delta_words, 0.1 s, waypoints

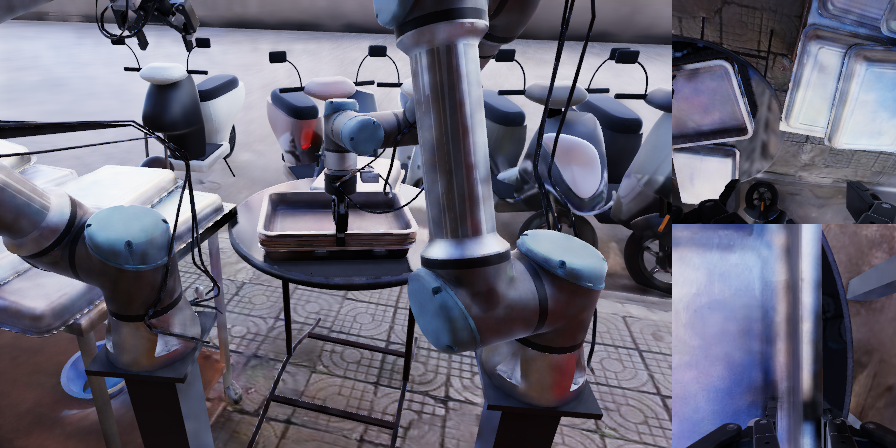R 10 577 979, -1 99 -15, 6 -15 -99, 34. L -333 147 990, 4 88 48, -99 -2 11, 88. Camera 661, 0 48 88, 100 0 0

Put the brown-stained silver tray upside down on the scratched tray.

R up 24 away 1 tipaway 5 close 34
